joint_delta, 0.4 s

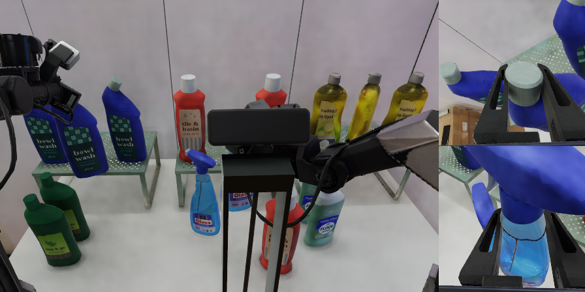R joints 46 102 -57 -26 -12 5, 351 -24 316, 81 51 -29, 53 -85 0, 40. L joints 7 96 -84 8 -7 35, 447 365 414, 94 1 -35, -18 -83 -52, 30. Camera -218 42 692, 83 -4 -56, -5 -100 0

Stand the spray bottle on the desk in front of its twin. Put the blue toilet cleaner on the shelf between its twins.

R570512587371480508460 L523598321541489504470
